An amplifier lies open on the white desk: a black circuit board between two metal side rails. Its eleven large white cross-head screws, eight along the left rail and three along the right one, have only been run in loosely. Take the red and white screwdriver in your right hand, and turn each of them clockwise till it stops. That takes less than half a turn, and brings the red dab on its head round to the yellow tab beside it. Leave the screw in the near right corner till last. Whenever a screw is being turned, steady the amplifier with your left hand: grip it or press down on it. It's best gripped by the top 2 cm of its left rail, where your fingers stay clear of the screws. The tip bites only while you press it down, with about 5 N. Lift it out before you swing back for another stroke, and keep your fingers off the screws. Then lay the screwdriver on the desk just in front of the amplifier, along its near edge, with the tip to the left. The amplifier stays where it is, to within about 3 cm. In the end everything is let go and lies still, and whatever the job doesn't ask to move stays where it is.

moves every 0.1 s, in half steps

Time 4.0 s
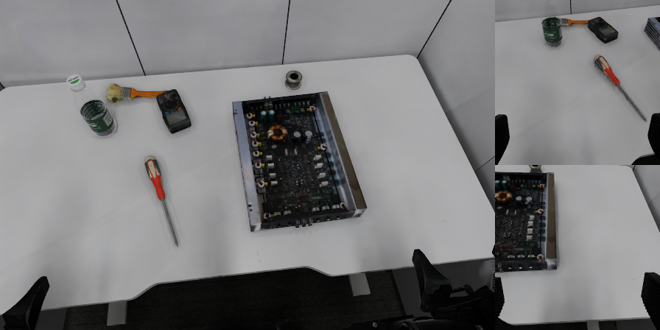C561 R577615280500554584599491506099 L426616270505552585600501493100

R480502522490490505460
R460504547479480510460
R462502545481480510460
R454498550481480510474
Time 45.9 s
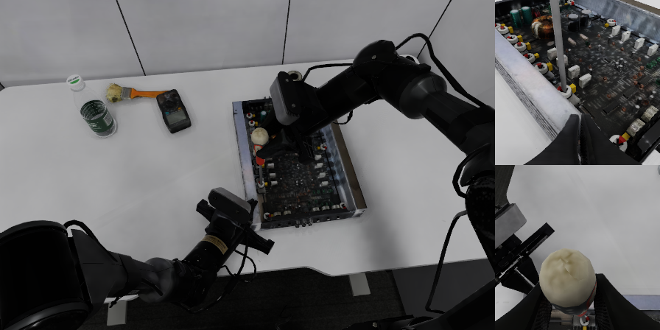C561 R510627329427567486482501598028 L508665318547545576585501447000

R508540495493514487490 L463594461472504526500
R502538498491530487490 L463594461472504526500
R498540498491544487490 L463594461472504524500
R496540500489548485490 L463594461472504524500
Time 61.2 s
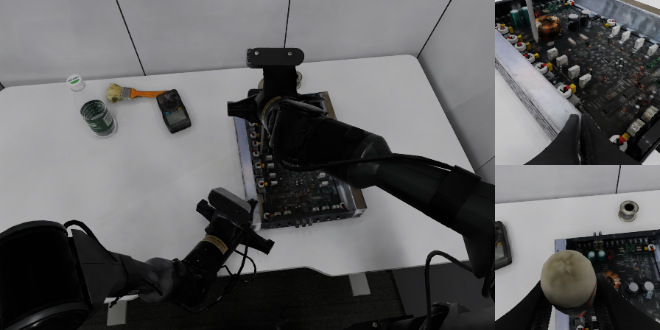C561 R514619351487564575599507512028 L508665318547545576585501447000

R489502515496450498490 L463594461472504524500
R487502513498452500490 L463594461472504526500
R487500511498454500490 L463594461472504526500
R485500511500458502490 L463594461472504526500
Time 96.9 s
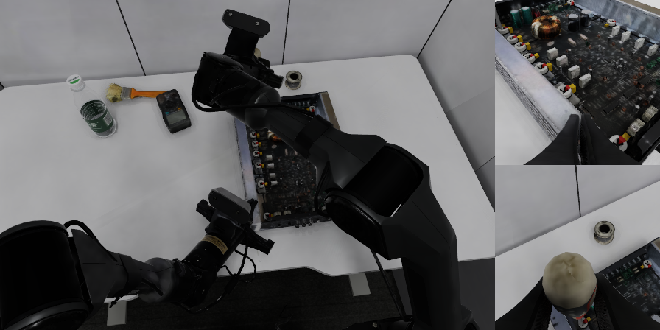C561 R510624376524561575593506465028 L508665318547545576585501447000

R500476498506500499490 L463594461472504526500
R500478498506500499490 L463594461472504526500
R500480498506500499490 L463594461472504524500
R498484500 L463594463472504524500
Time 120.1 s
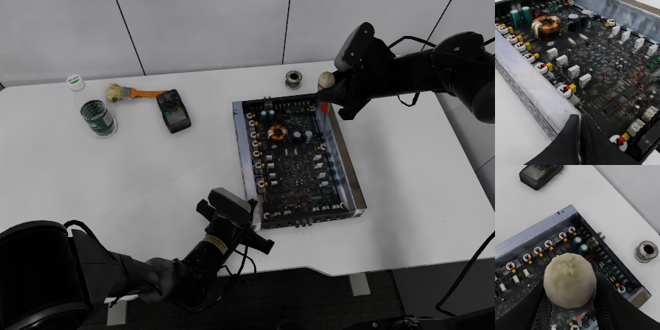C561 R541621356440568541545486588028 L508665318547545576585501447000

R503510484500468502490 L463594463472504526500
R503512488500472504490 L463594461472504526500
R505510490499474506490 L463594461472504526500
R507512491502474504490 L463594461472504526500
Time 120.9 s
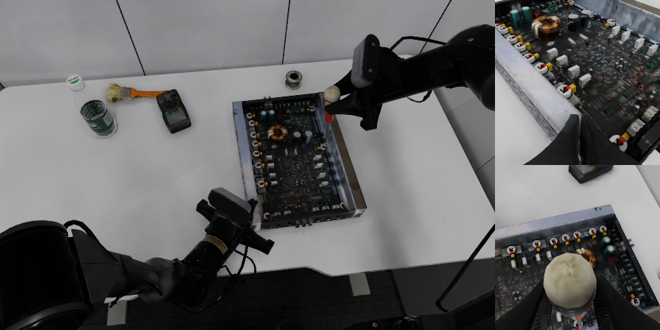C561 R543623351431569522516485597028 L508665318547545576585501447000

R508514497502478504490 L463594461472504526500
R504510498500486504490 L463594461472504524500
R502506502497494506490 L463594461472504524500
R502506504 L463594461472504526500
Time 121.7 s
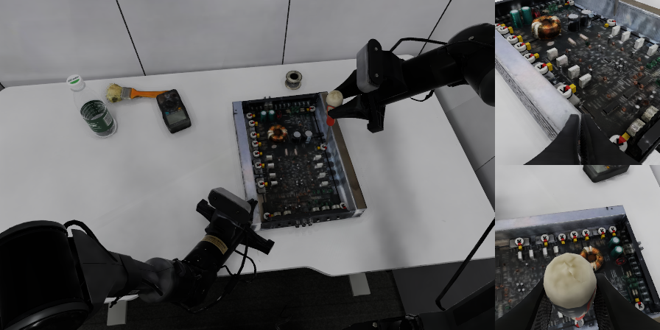C561 R544625350430569516508485599028 L508665318547545576585501447000

R498500504 L463594461472504526500
R496498502 L463594461472504526500
R498498502 L463594461472504526500
L463594463472504524500
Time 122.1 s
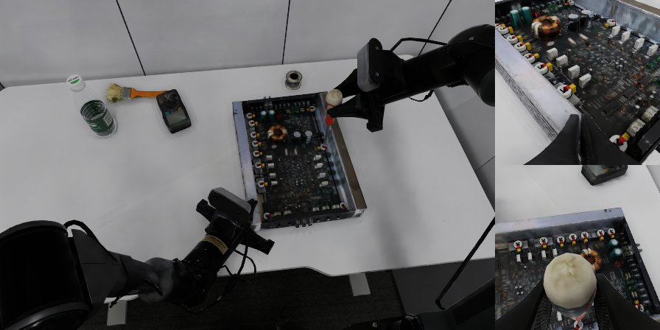C561 R544625351429568517509485598028 L508665318547545576585501447000

L463594463472504524500
L463594461472504526500
L463594461472504526500
R500506500 L463594461472504526500
R500514502498500500490 L463594461472504526500
R500522500494500499490 L463594461472504524500
R504528498492500499490 L463594461472504524500
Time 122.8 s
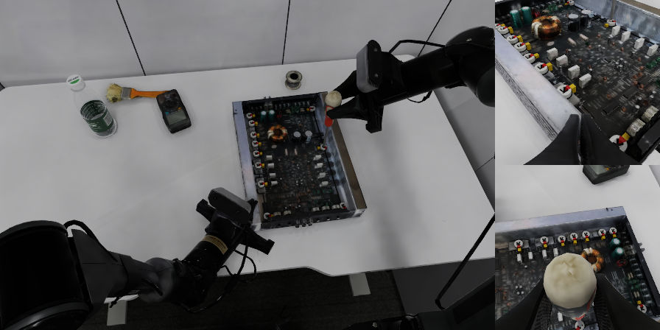C561 R544627351428568516509486599028 L508665318547545576585501447000

R507538493490500497490 L463594461472504524500
R511546489486500495490 L463594461472504526500
R504542494486516495490 L463594461472504526500
R500538502484532495490 L463594461472504526500
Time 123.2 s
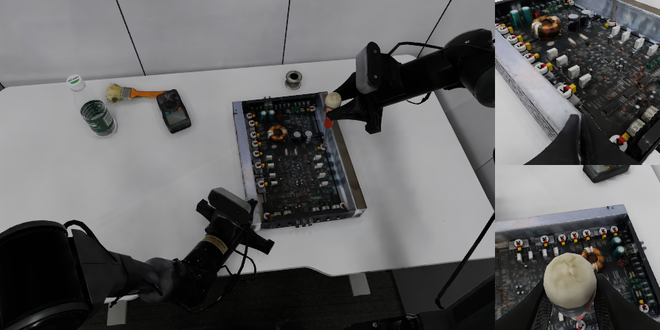C561 R544627351428568517511487599028 L508665318547545576585501447000

R497540510482546494490 L463594461472504526500
R495540512480554494490 L463594463472504524500
R497540512480554494490 L463594463472504524500
R499542512480554496490 L463594461472504526500
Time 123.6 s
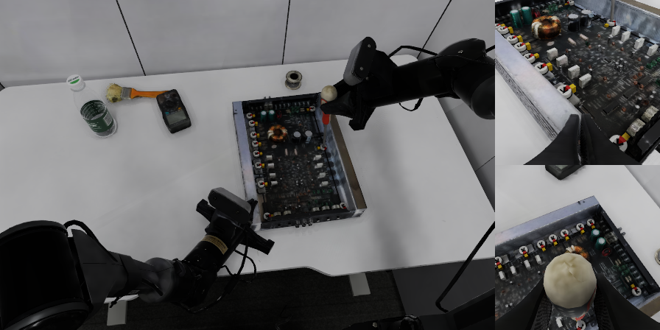C561 R543627355435568533538491592028 L508665318547545576585501447000

R503544512482554496490 L463594461472504526500
R505544510482554496490 L463594461472504526500
R507546509482552496490 L463594461472504524500
R507546507480552498490 L463594461472504524500
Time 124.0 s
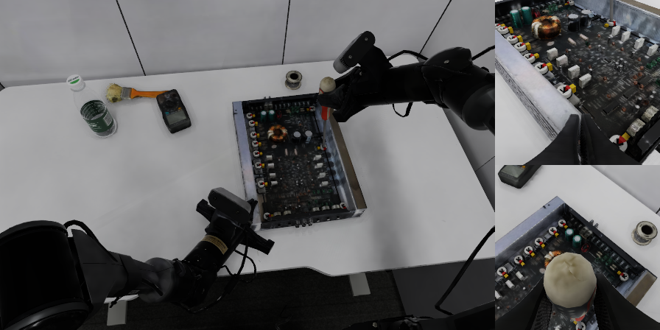C561 R543627360446569549563495577028 L508665318547545576585501447000

R512546503482550496490 L463594461472504526500
R514548501480550498490 L463594461472504526500
R514550497480550498490 L463594461472504526500
R517550493480550498490 L463594463472504524500
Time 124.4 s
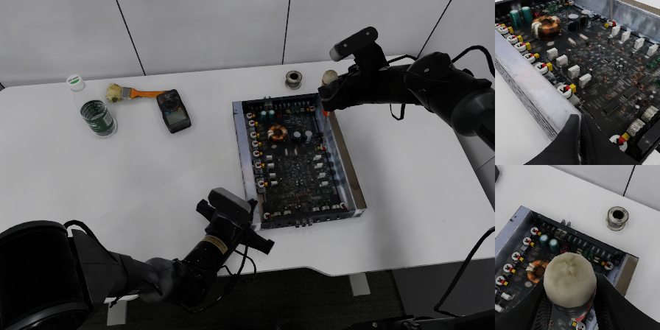C561 R545627364461570560583499556028 L508665318547545576585501447000

R517552489480546498490 L463594463472504524500
R519554486480544498490 L463594461472504526500
R520554482482540496490 L463594461472504526500
R520554480482538496490 L463594461472504526500
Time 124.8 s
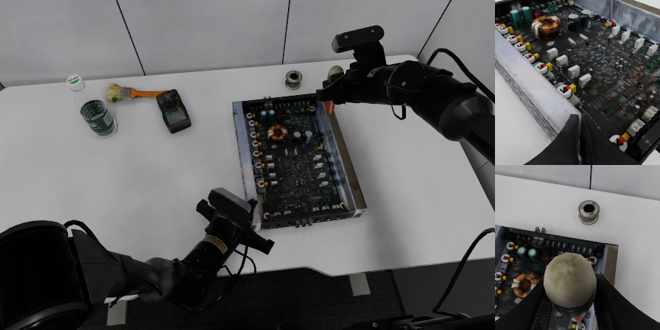C561 R549627367476570567595502532028 L508665318547545576585501447000

R520556478482536496490 L463594461472504524500
R522556478482536496490 L463594461472504524500
R522554476482536496490 L463594461472504526500
R524552476482536496490 L463594461472504526500
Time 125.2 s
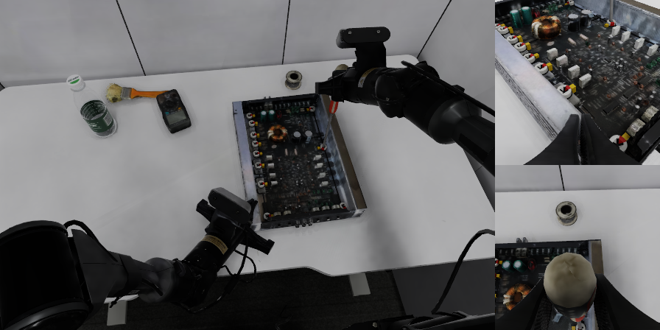C561 R552627367488570570599505512028 L508665318547545576585501447000

R524552476484540497490 L463594461472504526500
R526550476484544497490 L463594461472504526500
R526548474486548497490 L463594461472504524500
R526548474486550499490 L463594463472504524500
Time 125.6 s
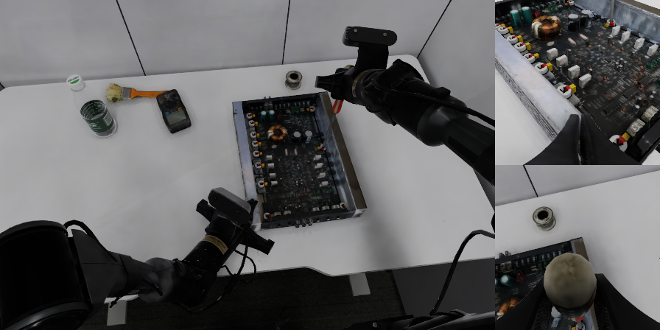C561 R555627367503570571599507489028 L508665318547545576585501447000

R528546472488552499490 L463594463472504524500
R526546472488554499490 L463594461472504526500
R523544470488554499490 L463594461472504526500
R521542468490552499490 L463594461472504526500
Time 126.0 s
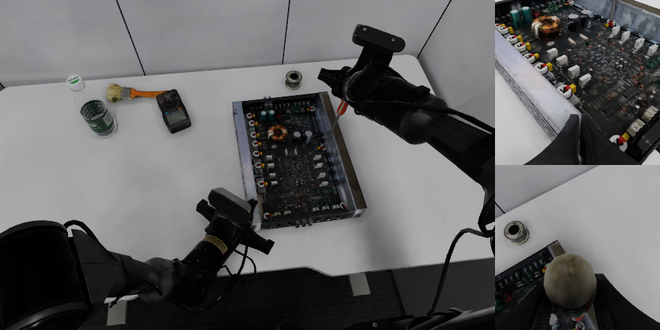C561 R559627365521571568591511460028 L508665318547545576585501447000

R517542465492550499490 L463594461472504526500
R513540465492550499490 L463594461472504524500
R509540465492550499490 L463594461472504524500
R507538464492548497490 L463594461472504526500
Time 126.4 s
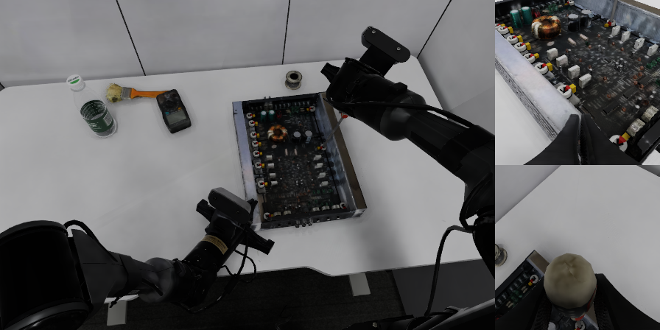C561 R563627362538571560575515435028 L508665318547545576585501447000

R503538462494548497490 L463594461472504526500
R499538462494548497490 L463594461472504526500
R495536461494548497490 L463594461472504524500
R493536461494546497490 L463594461472504524500
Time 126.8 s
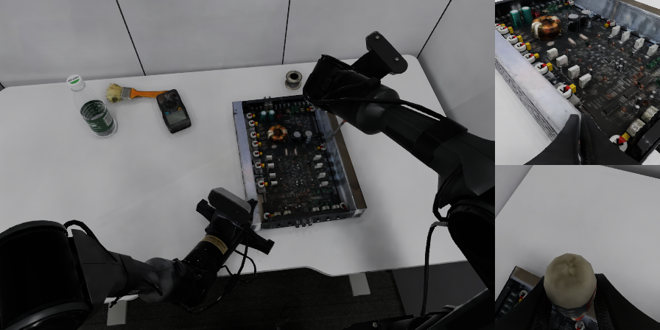C561 R564627357552570548553517417028 L508665318547545576585501447000

R496510478500530498490 L463594463472504526500
R498486496506514499490 L463594463472504526500
R498476500506502499490 L463594461472504526500
R496470500508498501490 L465594461472504524500
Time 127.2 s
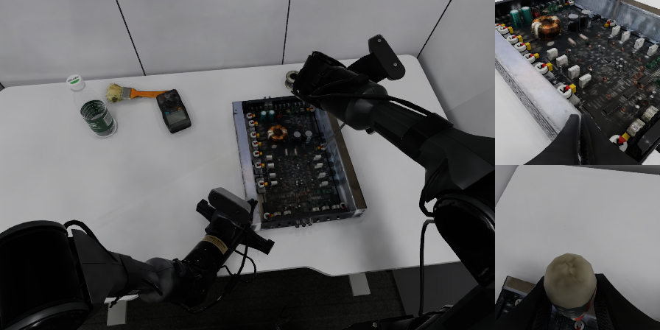C561 R564627355557570543543519412028 L508665318547545576585501447000

R496472502508496499490 L465594461472504524500
R496474502506496499490 L463594461472504526500
R496478504506496499490 L463594461472504526500
R498478504506496499490 L463594461472504526500
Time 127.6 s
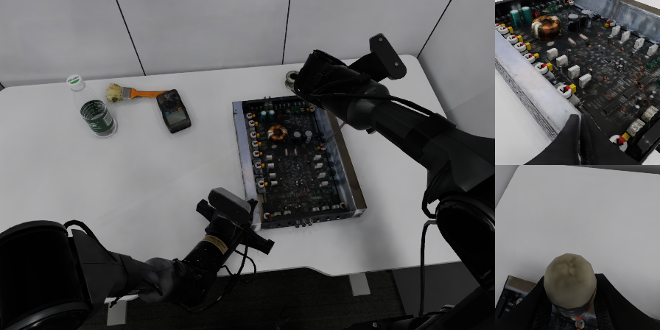C561 R564627355556571543543519412028 L508665318547545576585501447000

R498478504506496497490 L463594461472504524500
R498478504506496497490 L463594463472504524500
R498482504506496497490 L463594463472504526500
R500486504 L463594461472504526500
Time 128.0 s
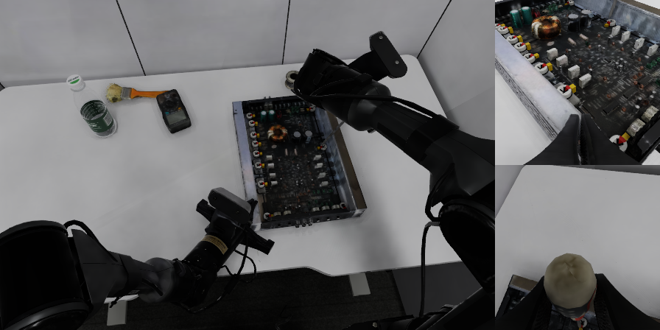C561 R563625355556570545544521413028 L508665318547545576585501447000

R502492504 L463594461472504526500
L463594461472504524500
L463594461472504524500
L463594461472504526500
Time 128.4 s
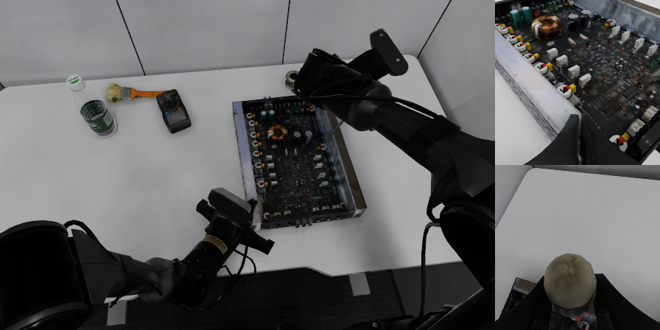C561 R563624355556569546545521413028 L508665318547545576585501447000

L463594461472504526500
R497498506498484500490 L463594461472504526500
R495492514496468498490 L463594461472504526500
R491490515496456496490 L463594461472504524500
R491488515497450494490 L463594461472504524500
